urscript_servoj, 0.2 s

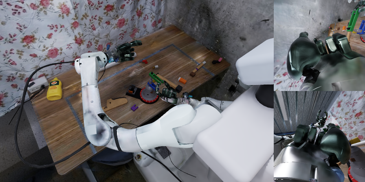R joints -80 -21 -24 -95 134 -52 20, 360 -2 229, 86 0 50, 2 -100 -4, 21, tips 43 -140 242, 43 -172 242, 37 -138 147, 59 -137 142, 72 -143 123. L joints 10 53 29 -98 -71 59 -41, 506 47 446, -47 -86 22, 45 -45 -77, 34, tips -34 149 231, -32 193 230, -9 153 138, 12 156 132, 27 165 118. Camera -57 482 1002, 47 -35 -81, -59 -80 0
servoj([-1.3937, -0.3699, -0.4135, -1.6551, 2.3470, -0.9141, 0.3533]) # right
rq_move(197) # right
set_thumb([0.043, -0.140, 0.242]) # right
set_index([0.043, -0.172, 0.242]) # right
set_middle([0.037, -0.138, 0.147]) # right
set_ring([0.059, -0.137, 0.142]) # right
set_little([0.072, -0.143, 0.123]) # right
servoj([0.1674, 0.9276, 0.5127, -1.7070, -1.2421, 1.0313, -0.7220]) # left
rq_move(165) # left
set_thumb([-0.034, 0.149, 0.231]) # left
set_index([-0.032, 0.193, 0.230]) # left
set_middle([-0.009, 0.153, 0.138]) # left
set_ring([0.012, 0.156, 0.132]) # left
set_little([0.027, 0.165, 0.118]) # left

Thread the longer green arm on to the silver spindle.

servoj([-1.3771, -0.3628, -0.4198, -1.6148, 2.3281, -0.9280, 0.3785]) # right
rq_move(255) # right
set_thumb([0.043, -0.141, 0.242]) # right
rq_move(158) # left
set_thumb([-0.034, 0.150, 0.231]) # left
